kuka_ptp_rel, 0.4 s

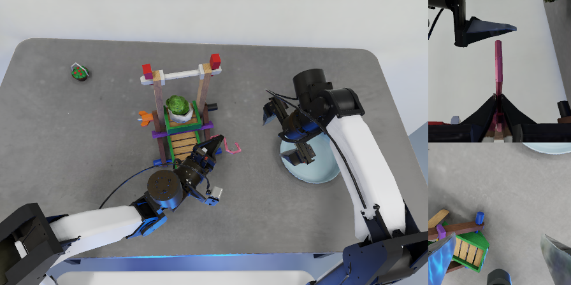R joints 12 97 100 -74 -9 72, 367 -202 207, 24 21 -95, -82 -48 -31, 80. L joints -52 99 47 58 -14 101, 341 -60 237, 78 -62 7, 15 7 -99, 5. Camera 3 -1 842, 48 -7 -88, -1 -100 8

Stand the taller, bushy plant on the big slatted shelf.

R: PTP_REL {A1 -3.94, A2 4.46, A3 1.79, A4 3.13, A5 2.78, A6 -9.93}
R: GRIP(79.6)
L: PTP_REL {A1 -0.06, A2 2.09, A3 -0.38, A4 6.48, A5 -2.42, A6 -5.43}
L: GRIP(0.0)
